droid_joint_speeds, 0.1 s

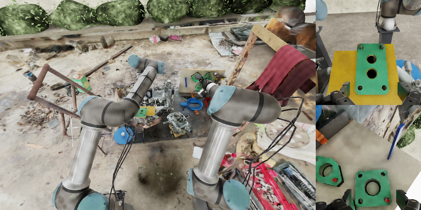R joints 65 -57 110 -210 -59 41, 766 -355 218, 93 15 -33, 16 64 75, 79. L joints 65 -36 35 -41 -105 -12, 582 100 184, -75 8 -66, 12 99 -1, 82. Camera -43 26 924, 63 -4 -77, -8 -100 -2

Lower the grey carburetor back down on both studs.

[-0.01, -0.01, 0.03, -0.02, 0.01, 0.00, 0.10, 0.00, 0.00, 0.00, 0.00, 0.00, 0.00, 0.07]
